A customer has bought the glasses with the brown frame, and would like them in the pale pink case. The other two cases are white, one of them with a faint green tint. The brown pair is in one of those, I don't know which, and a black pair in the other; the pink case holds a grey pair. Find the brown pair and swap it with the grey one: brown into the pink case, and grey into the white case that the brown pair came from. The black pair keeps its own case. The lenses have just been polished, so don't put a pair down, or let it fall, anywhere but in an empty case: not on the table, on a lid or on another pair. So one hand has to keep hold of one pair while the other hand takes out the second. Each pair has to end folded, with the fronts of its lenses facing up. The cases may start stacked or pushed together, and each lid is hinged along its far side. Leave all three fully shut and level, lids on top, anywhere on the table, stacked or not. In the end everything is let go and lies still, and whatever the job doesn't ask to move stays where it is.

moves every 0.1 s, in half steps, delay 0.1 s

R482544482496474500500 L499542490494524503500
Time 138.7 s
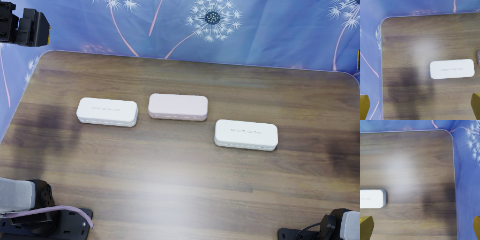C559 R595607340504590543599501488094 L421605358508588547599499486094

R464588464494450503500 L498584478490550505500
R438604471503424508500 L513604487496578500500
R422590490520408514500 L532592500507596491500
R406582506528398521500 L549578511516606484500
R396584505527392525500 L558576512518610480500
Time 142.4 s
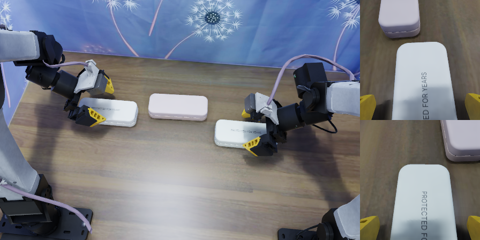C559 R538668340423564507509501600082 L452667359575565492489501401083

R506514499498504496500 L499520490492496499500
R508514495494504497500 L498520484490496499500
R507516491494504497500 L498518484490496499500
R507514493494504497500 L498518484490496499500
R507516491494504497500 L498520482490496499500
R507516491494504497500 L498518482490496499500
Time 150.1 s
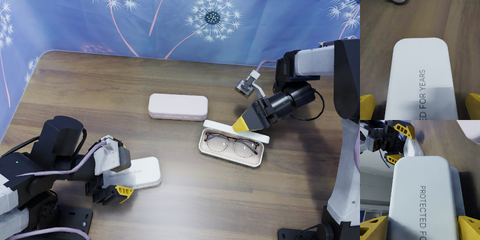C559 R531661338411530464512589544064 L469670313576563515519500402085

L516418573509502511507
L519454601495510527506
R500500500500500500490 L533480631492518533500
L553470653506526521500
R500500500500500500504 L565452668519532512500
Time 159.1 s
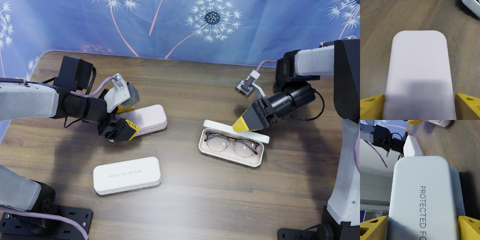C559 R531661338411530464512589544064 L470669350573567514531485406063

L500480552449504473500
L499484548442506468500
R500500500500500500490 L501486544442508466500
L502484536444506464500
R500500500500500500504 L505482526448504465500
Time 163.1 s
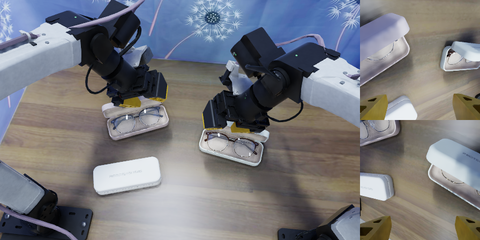C559 R521648328462593505593537507060 L482648345541591502591459493060

R566574404516568428500 L475580422519422580500
R566546459522554447500 L459558474525438560500
R564520515524540463500 L440532525529452543500
R547504541522526479500 L443508551529466525500
R532502535515514486500 L459504545522480518500
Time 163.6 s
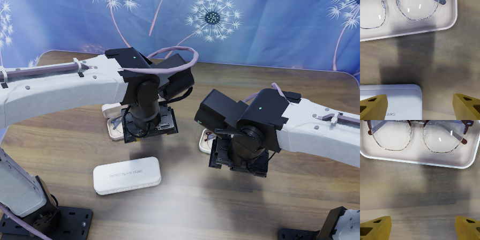C559 R530658314502599514598501479060 L481658333501599512598497522060

R523504524511508491500 L471504531517488512500
R516504518507504493500 L476504523513492511500
R511504513505502493500 L480502518513494509500
R511504511505502493500 L482502516513494509500
R509504511505500493500 L482502516513494509500
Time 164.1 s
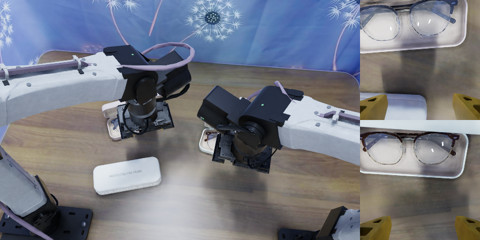C559 R532658316505598517597499476060 L479658336497599515597499526060

R509504511505500493500 L482502516513494509500
R509504511505500493500 L485502512511496507500
R509504509506500495500 L487502507507496505500
R507504505 L490500503504498504500
R506504501 L496498502
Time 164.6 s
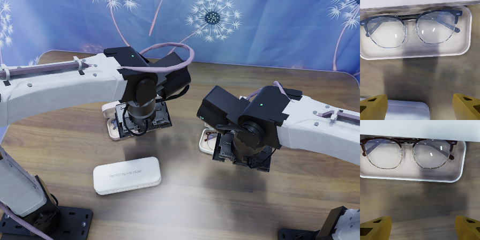C559 R532658318507598520597498475060 L477659338493598519596501528060

R506504497
R504504498
R502502498
hold
hold
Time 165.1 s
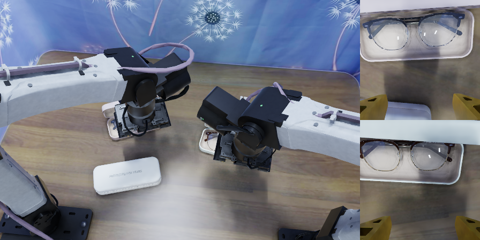C559 R533659318508598520597497475060 L476659338492598520596502528060

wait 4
R508510495508512503500 L500508502506502499500
R517518490517524504500 L501520506510504501500
R528522521520524500500 L505524542514502502500
R530518557522520498500 L511522577517500504500
R525524562516512498500 L507534580511500507500
R528536549505506493500 L499544568503502510500
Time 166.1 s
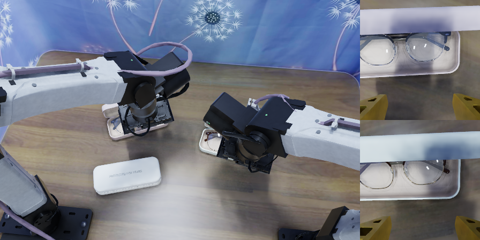C559 R537663325508595530593504464060 L478663346495596528595496530060

R517542530499498494500 L499542546501506508500
R511540523 L498542532499506506500
R498526518500496500500 L505534526500506504500
R488516517502496504500 L508528519500506504500
R487508511 L505524510500506504500
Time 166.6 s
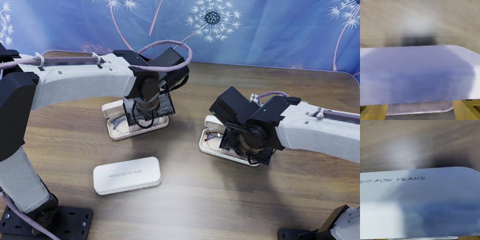C559 R538670331508594533593505464060 L480669353497595531596494529060

R494508501 L500520504499504506500
R500508496 L496518500497504506500
R498506496 L494520499495504509500
R498504498 L494520499495504509500
R498504498 L494520499495504509500
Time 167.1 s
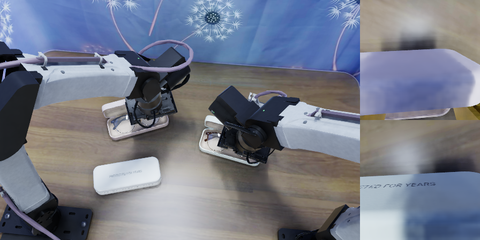C559 R537670331507594533593505464060 L480669354497595531596494528060

R498504498 L494514501497502506500
L496506500
hold
hold
hold
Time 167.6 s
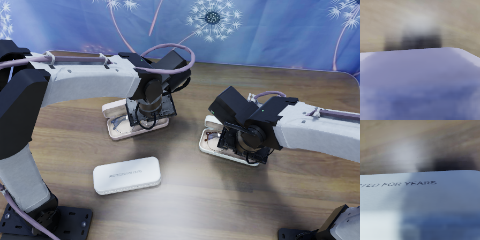C559 R537671331507594532593505465060 L480671354495595530596496527060

hold
hold
R500508500500500498500 L496508502498500502500
R500516500495500494500 L492516503496498504500
R504522496493500493500 L492522501494500505500
R506520495493500493500 L498520498494500505500
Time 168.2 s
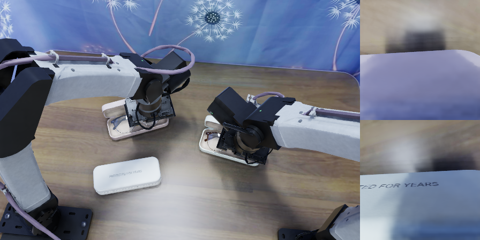C559 R538673330509595530593502465060 L478674354492596528596500528060

R504512498495500494500 L500516496
R504510498 L502512496498500502500
R502506498 L504506498
L506504497
L506504497
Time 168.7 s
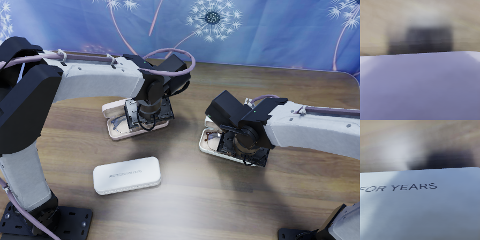C559 R538675330511595528594499465060 L478676354490596527596502528060

L506504497
L506504497
L506504497
L504504498
L502504500
L502504500
L502504500
L502504500
L502504498
L502504500
L502504500
L502504498
L502504500
R494500503 L496502496
R488498503 L491502493
R487498506 L487502493
R483498506500498500500 L485504492
R484498504500500500506 L487504491498500500506
R486498502500500500506 L489504489498500500506
R488500501498500502509 L491504491498502500511
R492500501498500502507 L495504490498502498508
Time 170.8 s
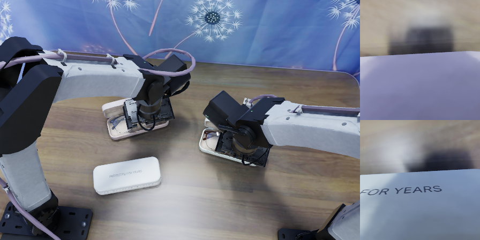C559 R538676330513595528593498465065 L477675354489596527596503528065

R492502499498500500505 L497506490
R494504497 L497510490
R496506496496500500493 L497510490498502498492
R496508496496500498493 L497510490496502498492
R496508496496500498491 L497510490496502498490
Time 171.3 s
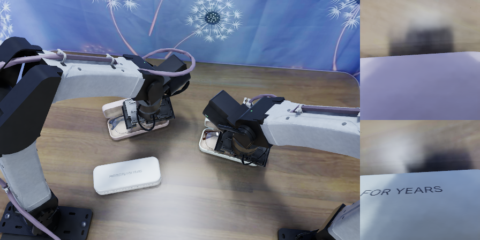C559 R538676330513595528593497464062 L477676354490596528596503528063

R494506497496500500495 L495510489496500498494
R494504497496500502495 L495508489496502498495
R492502497 L495508489
R494500497498500502490 L495506489496502498489
R494500497498500502491 L495506489496502498490
